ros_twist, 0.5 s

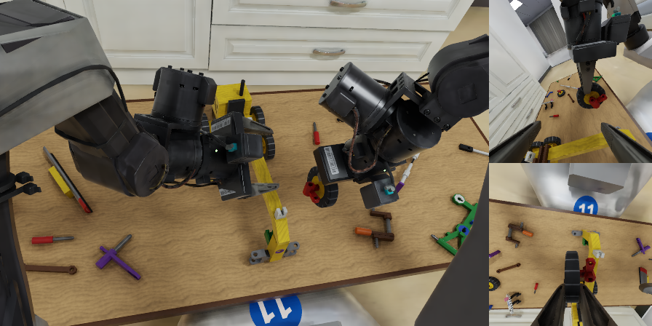R 247 -63 512, 30 14 -94, -14 98 10, 16. L 273 31 532, 22 -85 -49, -91 0 -42, 76. Camera -39 181 992, 54 -20 -81, -19 -97 12

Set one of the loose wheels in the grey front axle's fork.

right_twist: {linear: {x: -0.058, y: -0.049, z: -0.127}, angular: {x: -0.12, y: -0.33, z: -0.13}}
right_gripper: {position: 0.000}
left_twist: {linear: {x: 0.000, y: 0.000, z: 0.000}, angular: {x: 0.00, y: 0.00, z: 0.00}}
left_gripper: {position: 0.077}
